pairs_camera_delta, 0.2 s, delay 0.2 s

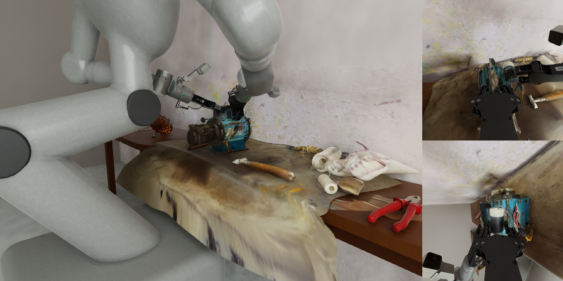R 86 -108 1052, -15 33 93, 27 92 -28, 40. L 34 -122 1095, 82 31 48, 44 18 -88, 26. Camera 283, 0 -98 -21

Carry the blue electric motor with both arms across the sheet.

R: position x=+6 y=+9 z=-5 rotation rx=+0.2 ry=+0.4 rz=+0.2 grip=-40 | L: position x=-1 y=+12 z=-6 rotation rx=+0.1 ry=-0.6 rz=+2.5 grip=-26
